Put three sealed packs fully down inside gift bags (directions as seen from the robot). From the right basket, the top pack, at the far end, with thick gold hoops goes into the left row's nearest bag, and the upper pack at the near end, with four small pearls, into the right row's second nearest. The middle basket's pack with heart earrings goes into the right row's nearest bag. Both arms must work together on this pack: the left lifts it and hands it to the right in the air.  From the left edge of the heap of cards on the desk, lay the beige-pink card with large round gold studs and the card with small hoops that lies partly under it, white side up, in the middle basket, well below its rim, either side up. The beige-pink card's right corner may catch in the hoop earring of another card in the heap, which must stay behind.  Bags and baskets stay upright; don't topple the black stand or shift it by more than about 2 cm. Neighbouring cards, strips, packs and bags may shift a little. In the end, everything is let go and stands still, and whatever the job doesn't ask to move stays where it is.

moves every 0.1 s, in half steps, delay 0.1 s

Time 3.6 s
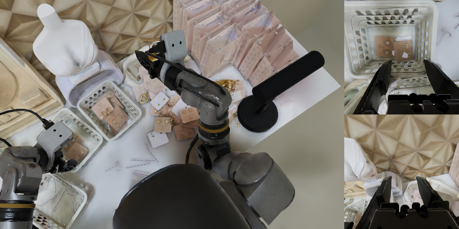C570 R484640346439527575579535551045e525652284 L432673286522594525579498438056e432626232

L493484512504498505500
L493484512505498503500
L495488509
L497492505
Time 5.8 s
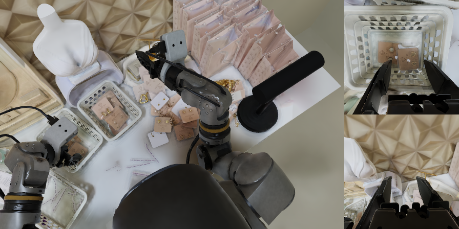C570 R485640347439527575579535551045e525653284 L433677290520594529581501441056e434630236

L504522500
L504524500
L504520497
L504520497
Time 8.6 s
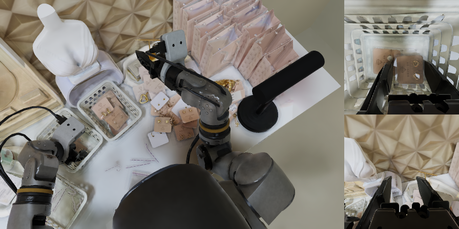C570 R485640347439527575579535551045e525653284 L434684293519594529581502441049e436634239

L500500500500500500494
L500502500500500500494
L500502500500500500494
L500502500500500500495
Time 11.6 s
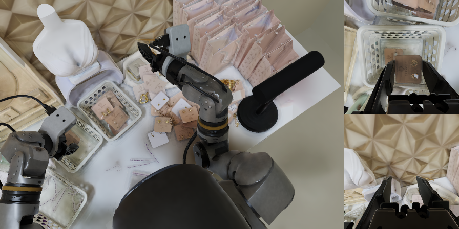C570 R487637351442523578579538548045e523651285 L433671294518594529581503441044e434627239

R535478546499520515500e468480508
R537482545496520516500e466478509
R538488543493520517500e464476508
R538494540492518519500e463472505
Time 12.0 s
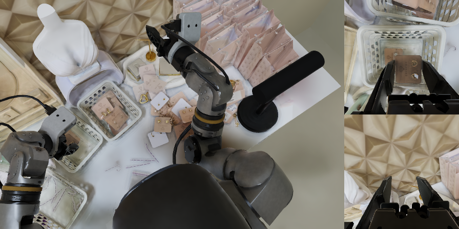C570 R492632358449518584580546539045e517648286 L433671294518594529581503441044e434627239

R532504533489516517500e460470504
R526512527487514516500e461468502
R518522521484510514500e460466499
R507530513482506513500e461464497
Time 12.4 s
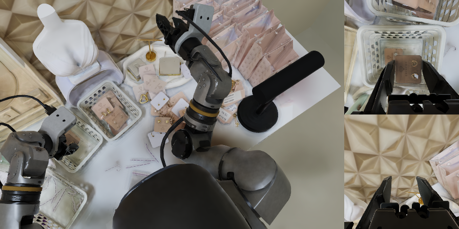C570 R497633364455517588577557528045e510642287 L433671294518594529581503441044e434627239

R494536503478500511500e460462495
R479542493477494508500e462462491
R465546484476490507500e464462488
R451550472475484505500e464462483
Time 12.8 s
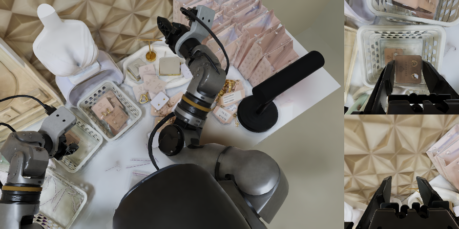C570 R496639364454525585572567519045e503636286 L433671294518594529581503441044e434627239

R441548462475478505500e466462482
R431546450476474503500e470462480
R424542442476470503500e471464478
R420536433477466501500e474464477
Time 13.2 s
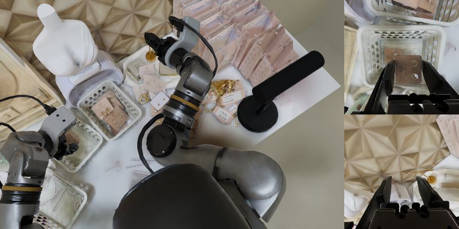C570 R486647357443535575567573517045e497629283 L433671294518594530581503441044e434627239

R421532427478462499500e477466479
R420526419478460499500e481468476
R424522417480460499500e483470477
R429516417482460500500e485474476
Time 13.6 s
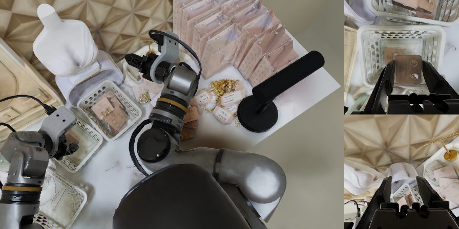C570 R474653344429543556562577519045e493623279 L433671294518594530581503441044e434627239

R437512419485460499500e487476477
R444508423488462498500e491480479
R452504429489466499500e491482479
R459500437492470498500e493486483
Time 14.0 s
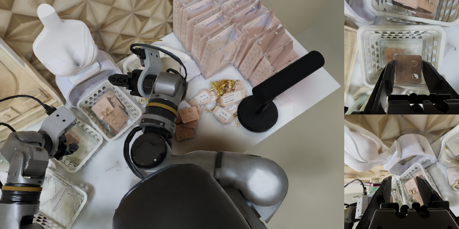C570 R464656330420548535557579523045e491619276 L433671294518594530581503441044e434627239

R466498448494474499500e494488486
R474496459498478499500e497490489
R482492475500484500500e498492492
R489492487503490499500e498496495
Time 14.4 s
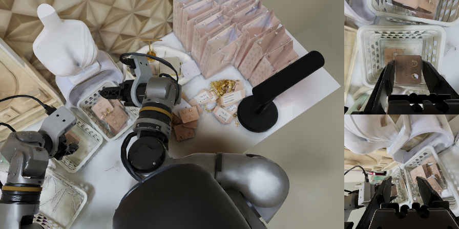C570 R460657322416550523554580525045e490617273 L433671294518594530581503441044e434627239

R491490495504494500500
R491488500504496500500
R489488499504496502500
R491486500504496502500
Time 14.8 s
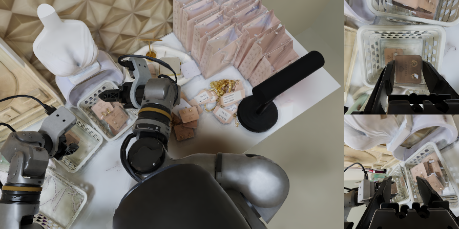C570 R459657321416550521554580526045e490617273 L433671294518594530581503441044e434627239

R495488502
R495490502
R497496501
hold
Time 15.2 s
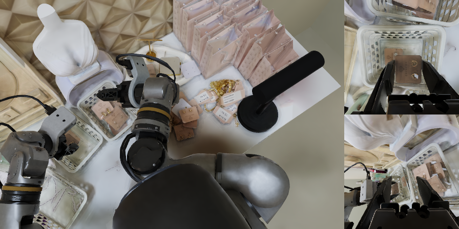C570 R458656321416549520553580527045e490617273 L433671294518594530581503441044e434627239

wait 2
R492504494487496507500 L513484509507502488500
R481510488475492516500 L527468517513506475500
R475516480464488522500 L537454524518508466500
R471518473461486522500 L541450526520510466500
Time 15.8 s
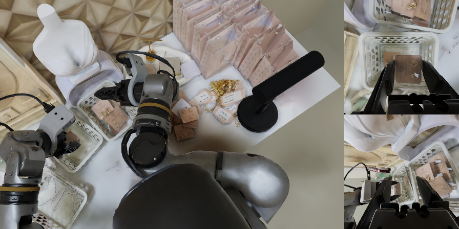C570 R456656320412546515548585522045e491617276 L436668296527591533580498440044e434627239

R469514472461486522500 L541450526520510466500
R468514472464486522500 L543448525520510466500
R469510470466486521500 L528466515513508475500
R469508470470486518500 L514482507507504488500
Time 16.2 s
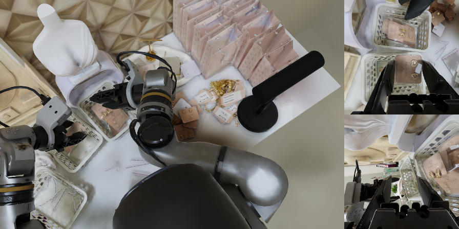C570 R452659317407537500537593507045e494619283 L442660300545580540576490436044e434627240

R470506463474484515500 L504494502
R470504459479482514500 L504496502
R471504460484484509500 L504498502
R477502467490488506500
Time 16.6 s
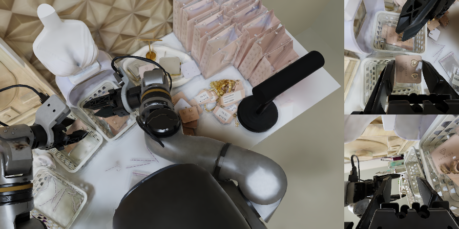C570 R447660311405529486530595497045e496621287 L443659301548578541575488435044e434627240

R481500472494490503500
R486500475497492501500 Le497490496
R486500475497492501500 Le497488496
R488498476499492502500
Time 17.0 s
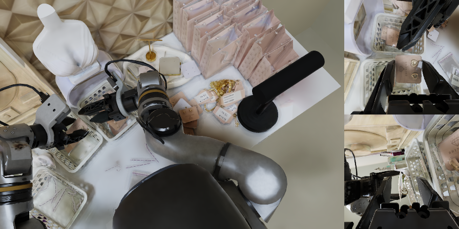C570 R445661307406528480529596497045e496621287 L443658301549577541575488434044e434626240

R488496480500492500500 L499506497
R487496477500492500500
R491498482500494500500
R493500487
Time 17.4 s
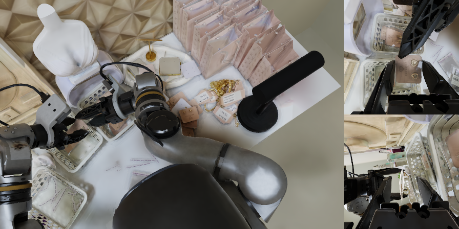C570 R443660305407529477530595499045e496621286 L444659301549577541574488434044e434625240

R497500494
R496498495
R496498495
R497498496
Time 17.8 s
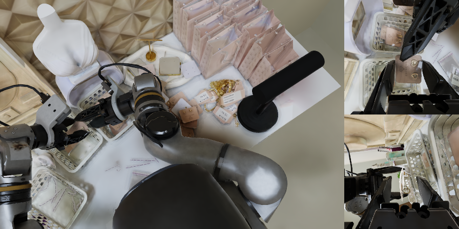C570 R443661304408530476531595500045e496621285 L443659301549577541575488434044e434625240

R497496496
R497496496
hold
hold
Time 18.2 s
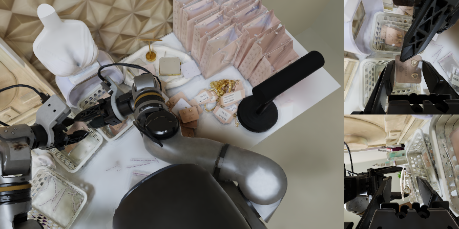C570 R443660304407529476530595499045e496621286 L443659301549577541575488434044e434625240

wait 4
R498498504496500498492
R499496506496498495492
R499496506497500496484
R497496501498498499484
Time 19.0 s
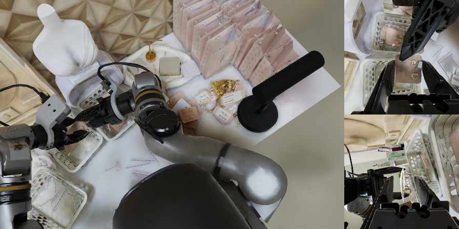C570 R443660304408530475531595498036e496620286 L443659301549577541575488434044e434625240

R497498501500500500484
R497498501499500502484
R499498502500500500487
R499498502500500500490
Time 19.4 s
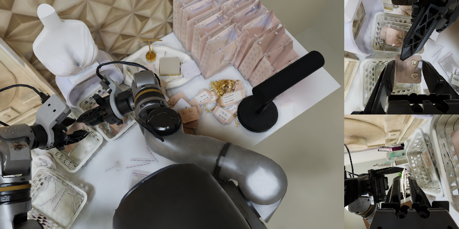C570 R443660304408530475532595498012e496620287 L443659301549577541575488434044e434625240

R501500503500500500492
hold
hold
hold
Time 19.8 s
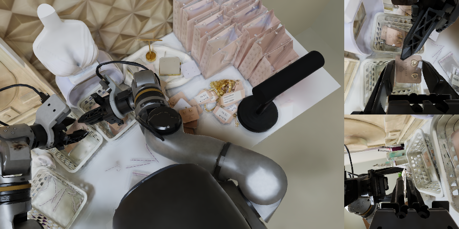C570 R443660304408530474532595498004e496620287 L443659301549577541575488435044e434625240

hold
L500500500500500500516
L500500500500500500516
L500500500500500500511
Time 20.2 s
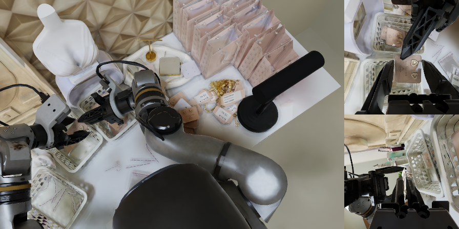C570 R443660304408530475531595498004e496620287 L443659301549577541575488434053e434625240

hold
hold
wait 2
R514502525496512503497 L497496496
R527502553495524504497 L494492494
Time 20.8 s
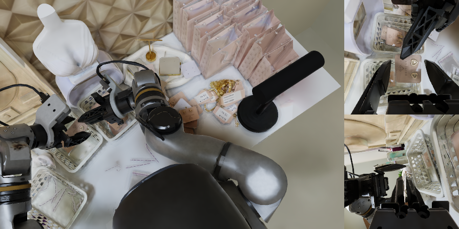C570 R443660305408529475531595497005e497620288 L443659301548577541575488435059e434625240

R524500549495522504497 L496492495
R527498553502520496496 L497486494
R533498561507520488496 L495482493
R546498576514524473496 L501492503500504504500
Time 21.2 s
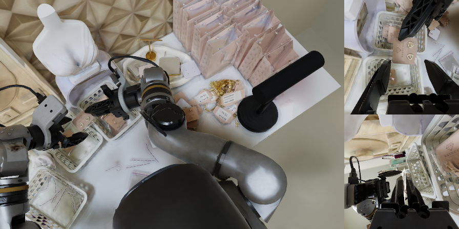C570 R447660312405529485530595492005e498620289 L442658300548578541575489435059e434624240

R548498571519520465496 L508504520503506511500
R551500561520516458496 L510514528503506515500
R557504559518516457496 L507520529502506517500
R559502556518518457496 L507520529502506517500
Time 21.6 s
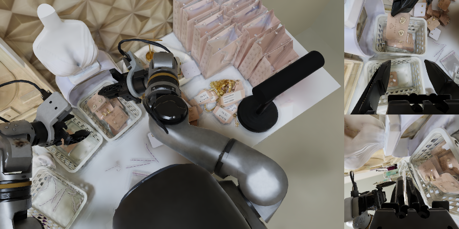C570 R455659324411546499546588496005e498615292 L443658302546579541573492432059e434624242

R561500555518518457496 L507520529502506517500
R568492556516520457496 L506520528501504519500
R573486559516522457496 L505520530501504519500
R553488541511516472496 L501512519501504514500
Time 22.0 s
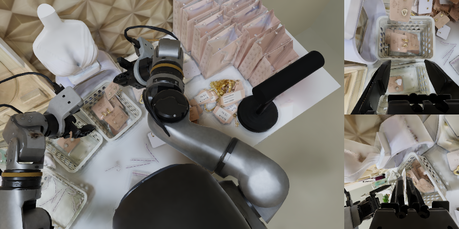C570 R465659333425565513566575498005e498610292 L445661307540583540571500430059e436625246

R554486540511516472496 L501512519502504513500
R561480543511518470496 L504514522501504514500
R550478538511516474496 L503510520502504513500
R554476535510518476496 L502506510501502507500
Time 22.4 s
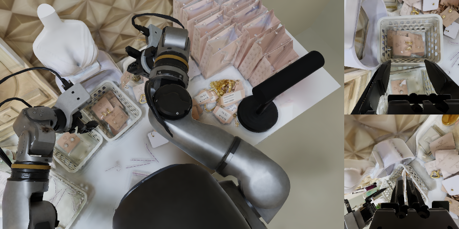C570 R474656339439576523577564495005e499606293 L446664311535585540569505428059e438625249

R561470539511520474496 L496500503
R558468540512520477496
R562466537512520477496
R568462538510522476496
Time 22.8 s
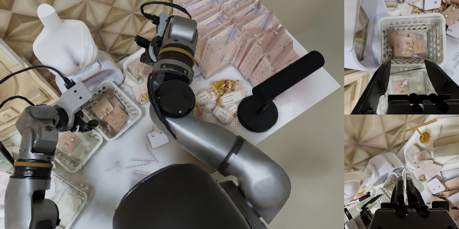C570 R483652345452582532584553490005e500602293 L446664311533585540569507428059e438626250

R567462536509522478496
R569462532509524480496
R572462527507526479496
R574458528507526479496
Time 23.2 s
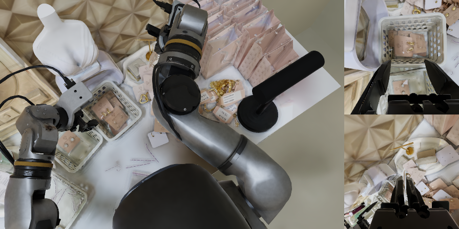C570 R493647349466585540588544481005e502598294 L446664312533586540569507428059e438625250

R578462523504528480496
R581464518502528479496
R576466515501526480496
R580470511501526480496
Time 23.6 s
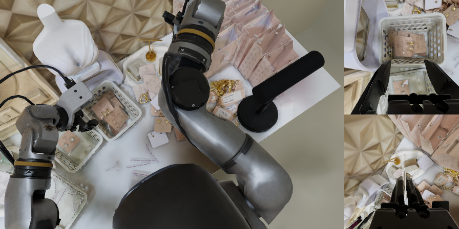C570 R506641352482588544588534468005e504594295 L446664312533586540569507428059e438625250

R585472506500528479496
R580474504499526481496e520472501
R583474501497526480496e523472503
R587480498496526478496
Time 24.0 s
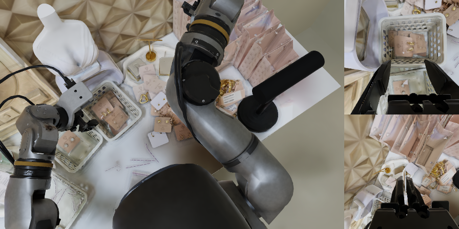C570 R518637353497589545585526454005e508590296 L446664312533586540569507428059e438625250

R582484498494524477496
R584482499496526478496
R590480498496528478496
R581482497497524480496
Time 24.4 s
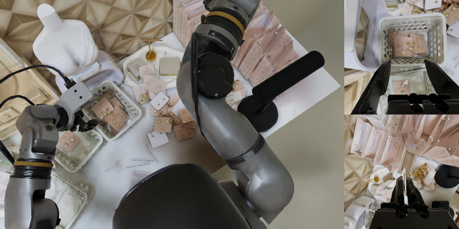C570 R532635352513591540579515441005e512588297 L446664312533586540569507428059e438625250

R581488493493524478496
R584494490492524477496
R578498489492522477496
R578502489492522477496
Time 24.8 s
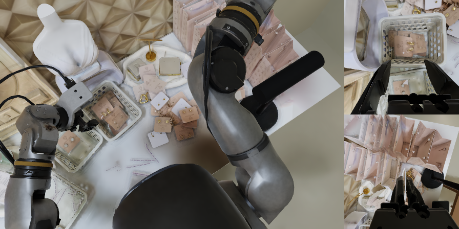C570 R545634350527591532571504429005e516588300 L446664312533586540569507428059e438625250

R578504489491522475496
R580504490493520476496
R549498497496512482496
R544496498497510485496
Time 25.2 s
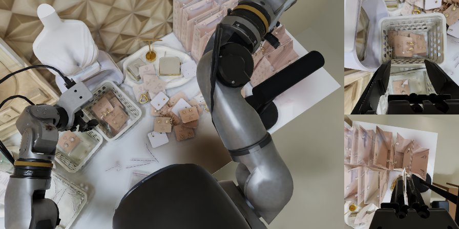C570 R557636348540589523562493422005e519590303 L446664312533586540569507428059e438625250

R544496498497510485496
R545500497497510485496
R537498499496506486496
R532498499498506487496
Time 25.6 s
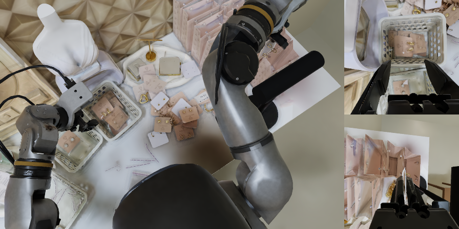C570 R563637348546587519557487419005e522591304 L446664312533586540569507428059e438625250

R528496499498506487496
R523498499497504489496
R522496501498504490496
R523498499498504490496
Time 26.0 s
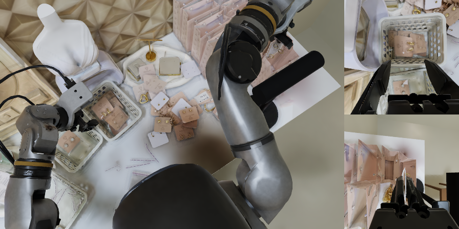C570 R567637348550585516554484418005e523593305 L446664312533586540569507428059e438625250

R520496497498504490496
R515496497498502492496
R513494498498502495496
R510494498498502495496
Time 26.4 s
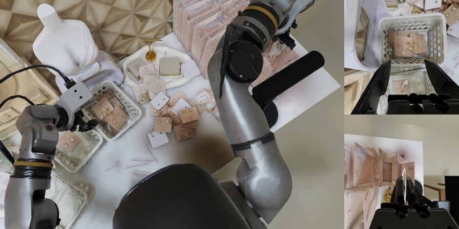C570 R569638348552584515553482417005e524593306 L446664312533586540569507428059e438625250

R508494498498502495496
R504494500
R507494499
R504496500
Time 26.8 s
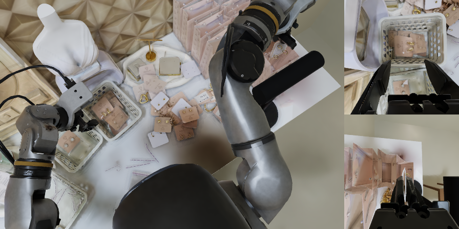C570 R569638347552584514553481417005e524593306 L446664312533586540569507428059e438625250

R505496498
R504496500
hold
hold
